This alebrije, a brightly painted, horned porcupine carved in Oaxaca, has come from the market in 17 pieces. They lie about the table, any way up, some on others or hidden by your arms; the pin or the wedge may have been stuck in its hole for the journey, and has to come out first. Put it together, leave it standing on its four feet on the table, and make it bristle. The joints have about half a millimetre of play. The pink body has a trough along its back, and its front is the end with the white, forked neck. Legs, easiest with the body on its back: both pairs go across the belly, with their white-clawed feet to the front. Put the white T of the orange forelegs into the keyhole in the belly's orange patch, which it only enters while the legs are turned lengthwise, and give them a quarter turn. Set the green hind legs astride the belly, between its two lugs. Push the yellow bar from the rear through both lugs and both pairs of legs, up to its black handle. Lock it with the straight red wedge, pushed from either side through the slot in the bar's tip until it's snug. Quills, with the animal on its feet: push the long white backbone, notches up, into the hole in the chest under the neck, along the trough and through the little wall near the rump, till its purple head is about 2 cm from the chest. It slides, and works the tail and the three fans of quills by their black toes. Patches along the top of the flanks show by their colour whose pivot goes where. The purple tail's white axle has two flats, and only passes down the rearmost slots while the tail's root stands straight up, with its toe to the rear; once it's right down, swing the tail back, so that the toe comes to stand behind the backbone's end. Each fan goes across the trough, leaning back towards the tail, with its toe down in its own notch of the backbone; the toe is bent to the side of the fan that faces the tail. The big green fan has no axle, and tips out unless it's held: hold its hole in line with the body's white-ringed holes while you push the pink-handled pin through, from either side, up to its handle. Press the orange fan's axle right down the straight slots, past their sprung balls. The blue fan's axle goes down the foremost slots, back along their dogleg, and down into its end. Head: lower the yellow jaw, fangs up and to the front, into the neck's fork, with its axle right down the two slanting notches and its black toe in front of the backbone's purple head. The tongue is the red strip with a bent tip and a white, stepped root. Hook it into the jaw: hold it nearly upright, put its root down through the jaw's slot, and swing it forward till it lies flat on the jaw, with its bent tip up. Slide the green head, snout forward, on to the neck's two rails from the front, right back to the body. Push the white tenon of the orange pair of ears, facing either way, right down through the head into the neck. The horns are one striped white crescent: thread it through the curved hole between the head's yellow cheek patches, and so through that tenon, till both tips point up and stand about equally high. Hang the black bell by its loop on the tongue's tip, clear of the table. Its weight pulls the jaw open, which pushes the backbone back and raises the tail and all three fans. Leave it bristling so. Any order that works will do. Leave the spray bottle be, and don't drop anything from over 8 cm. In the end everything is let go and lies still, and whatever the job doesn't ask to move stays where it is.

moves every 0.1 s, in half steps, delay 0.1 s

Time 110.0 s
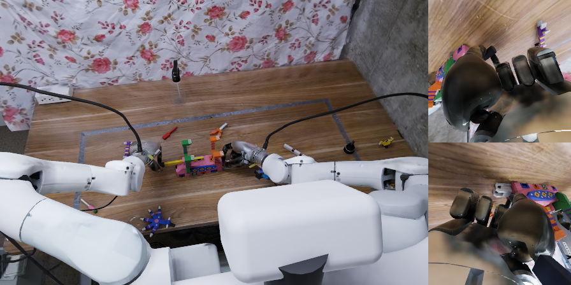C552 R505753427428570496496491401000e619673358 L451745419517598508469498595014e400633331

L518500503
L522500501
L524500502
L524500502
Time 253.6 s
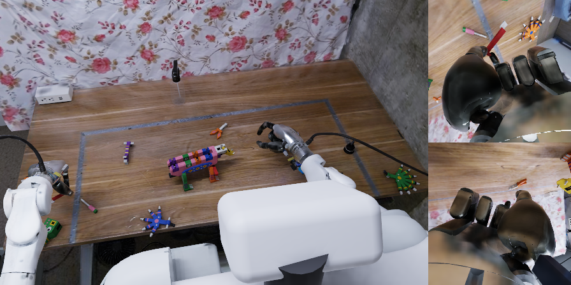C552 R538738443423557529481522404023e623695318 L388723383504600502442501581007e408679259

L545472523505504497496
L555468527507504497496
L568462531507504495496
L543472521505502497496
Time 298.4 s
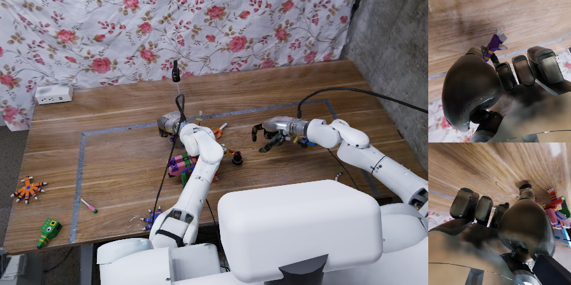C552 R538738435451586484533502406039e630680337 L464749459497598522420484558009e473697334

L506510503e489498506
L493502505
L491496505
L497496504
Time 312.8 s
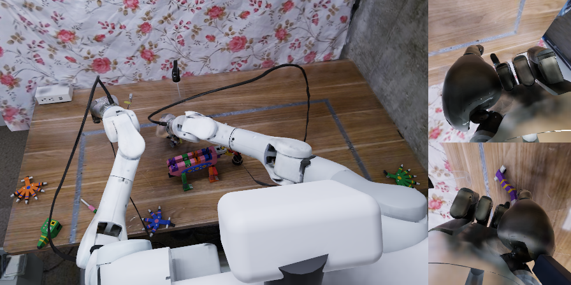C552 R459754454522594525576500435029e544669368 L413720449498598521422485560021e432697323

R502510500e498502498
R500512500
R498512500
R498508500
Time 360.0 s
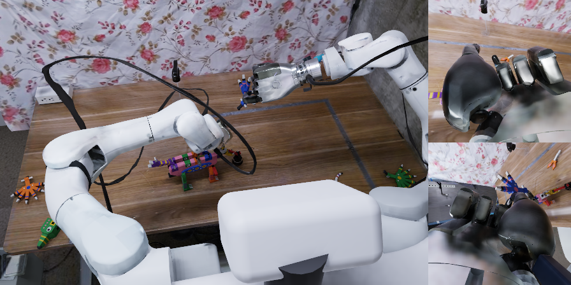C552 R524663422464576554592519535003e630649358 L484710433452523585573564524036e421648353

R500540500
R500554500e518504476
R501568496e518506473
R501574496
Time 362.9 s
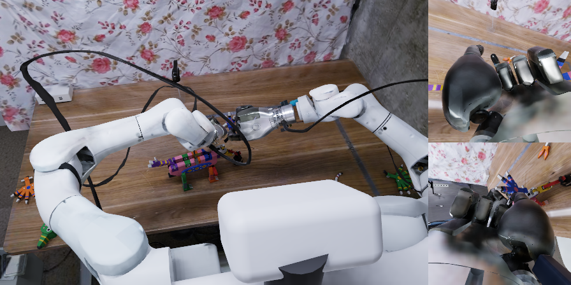C552 R515700420463576554592520535003e630664352 L480710432446533577577555531022e417646350

R504502503 L494510515492472474500
R504502503 L496512516492472474500
R505502505 L495510517492474474500
R505504505 L498510514492474474500
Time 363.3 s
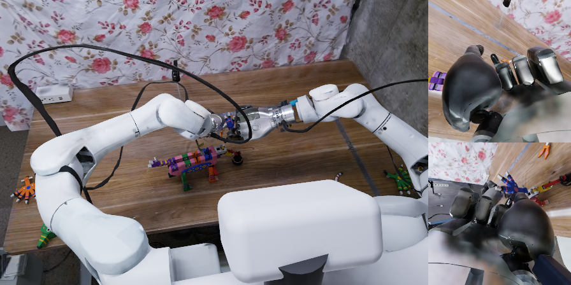C552 R515700420463576554592520535003e630664352 L479712435439547564579543543022e416648350

R505504505 L496510514494472475500
R505504505 L496512516494472475500
R505504505 L496514514492474474500
R505504505 L494512513492474474500
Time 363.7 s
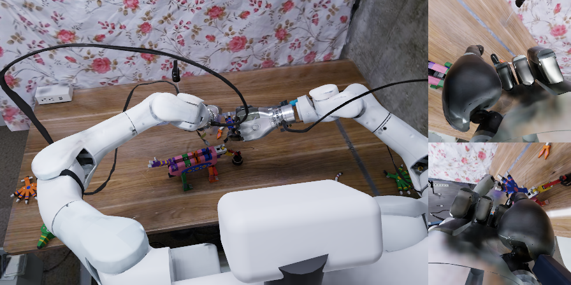C552 R515700420463576554592520535003e630664352 L479714438439562550577531556022e416651349

R504502503 L494510513492472474500
L494512515492472474500
L494512515492474474500e503528492
L496512514492474474500e505530493
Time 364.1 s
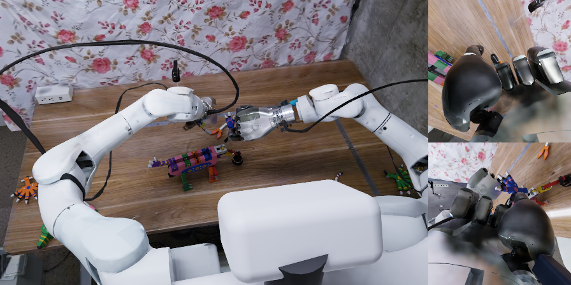C552 R515700420463576554592520535003e630664352 L478715441444575535570521568022e416654348

L498516510490472474500
L498518510490474474500
L498514512492474474500
L498512512492474474500
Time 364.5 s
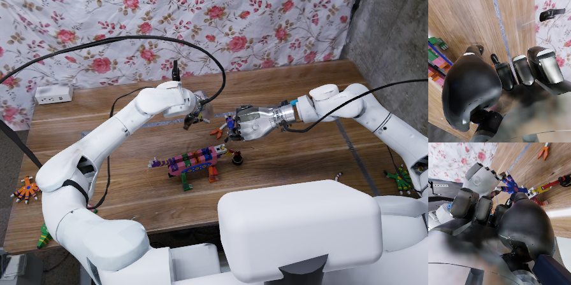C552 R515700421464576554592520534003e630664352 L477718443454586520559513579022e417658346

L498512512492474474500
L498512512492474474500
L499510506494484485500
L499510506494484485500
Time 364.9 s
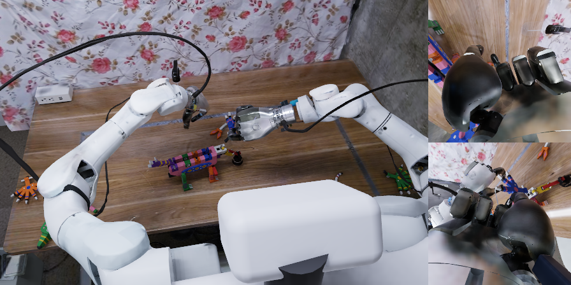C552 R515701421464576554592519534003e630664352 L477719446466594509547509588022e417661345

L503510509493480479500
L498508510495482483500
L499508504496488489500
L504504503499494494500
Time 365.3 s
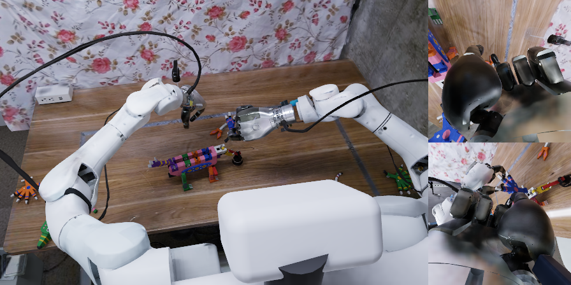C552 R515701421464576554592519534003e630664352 L476721447476597502537507593022e417664344

hold
hold
hold
hold
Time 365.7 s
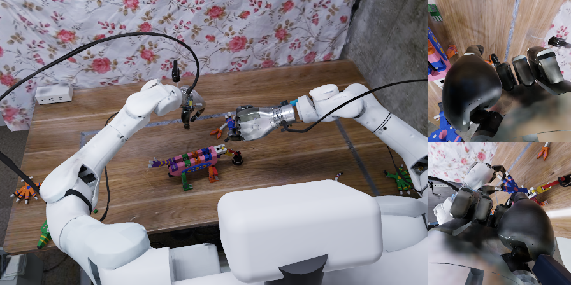C552 R515701421464576554592519534003e629665352 L476721447478598501536507593022e417664344

hold
R484502496
R469504493
R444506483
R436508482
R440506481
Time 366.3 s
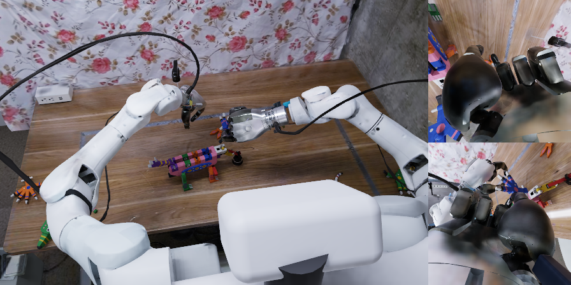C552 R509702420465576555592519533003e626667354 L477721447478598501536507593022e418664344

R460504486500496502500
R469508489
R473512494
R473512494
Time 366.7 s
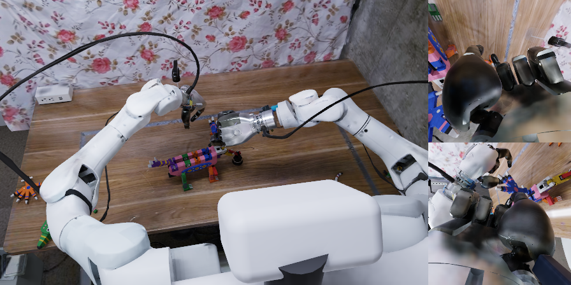C552 R501703417463576554592519535003e622670357 L477721447478598501536507593022e418664344

R479510495
R483508495
R484506498
R488504498
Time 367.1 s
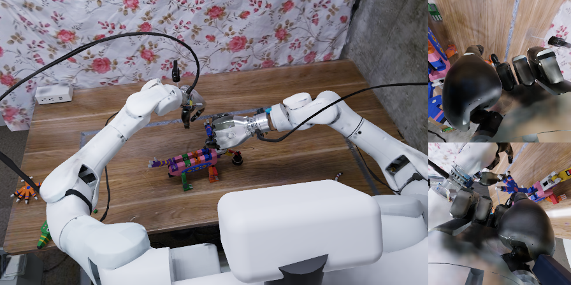C552 R498705417463576554592519535003e619672358 L477721447478598501536507593022e418664344

R490508498
R490510498
R490510496
R494508497
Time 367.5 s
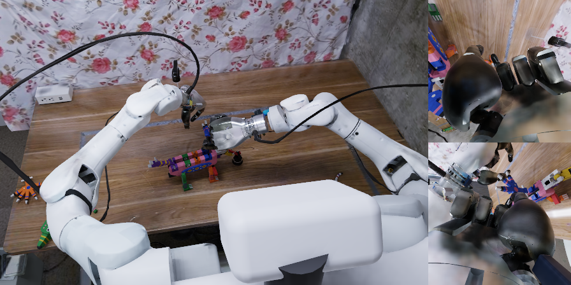C552 R496706416463576554592519535003e618673358 L477721447478598501536507593022e418664344

R496504499
R496502497
R496500497
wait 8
R499500496499500504500
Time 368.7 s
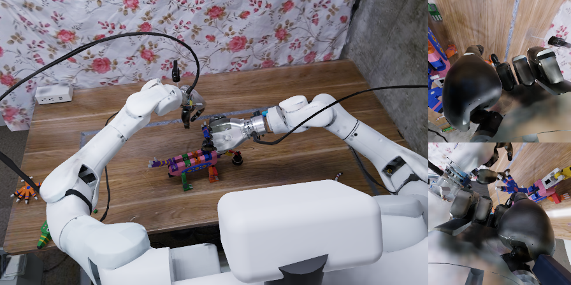C552 R496707416463576554592520535003e618674358 L477721447478598501536507593022e418664344

R497500493
R503506494499502508500
R508506499498502510500
R510516500497502506500
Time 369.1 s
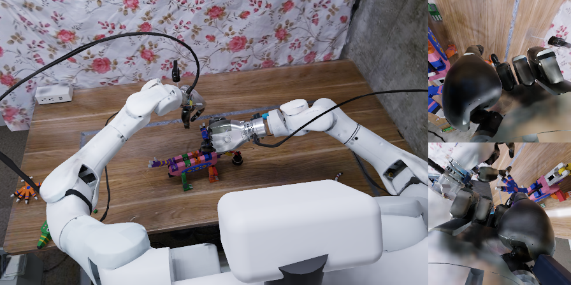C552 R495707415459574553591524535003e619675356 L477721447478598501536507593022e418664344

R508516503
R505510505
R506510503
R504514503
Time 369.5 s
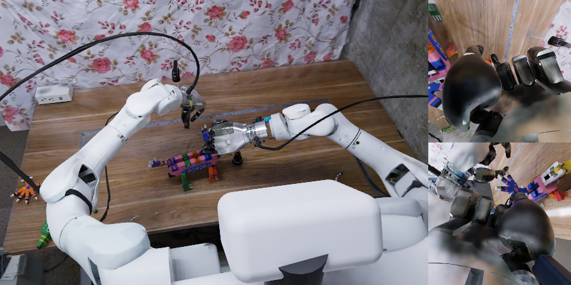C552 R496710415458574553590526534003e620676354 L477721447478598501536507593022e418664344

R504516501
R502514500
R502514500
R502514500
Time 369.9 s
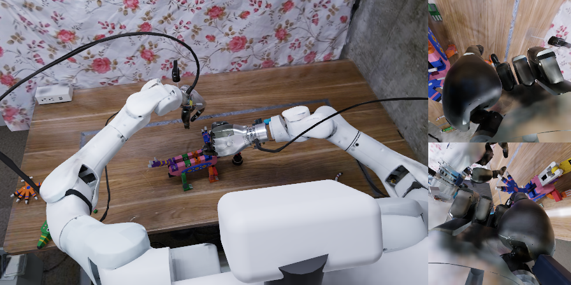C552 R496712415459574553590526534003e620677353 L477721447478598501536507593022e418664344

R502512500
R502510500
R502506500
R502504500
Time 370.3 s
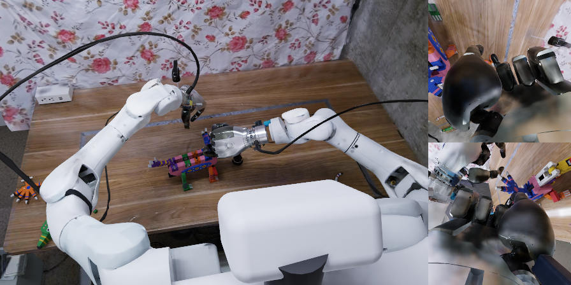C552 R496714415459574553590526534003e620677353 L477721447478598501536507593022e418664344

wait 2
R498498500
R496496497500500502500
R493492495
R491488493500498502500
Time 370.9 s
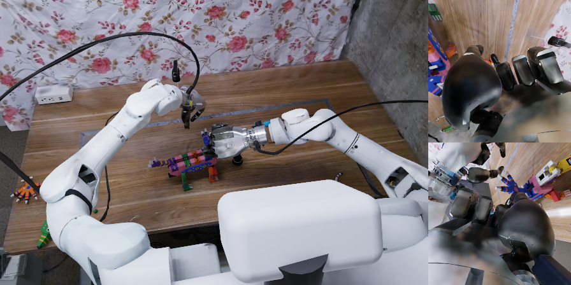C552 R496714415458574553590527534003e620677353 L477721447478598501536507593022e418664344

R493482495
R498478498
R502476502
R505476505
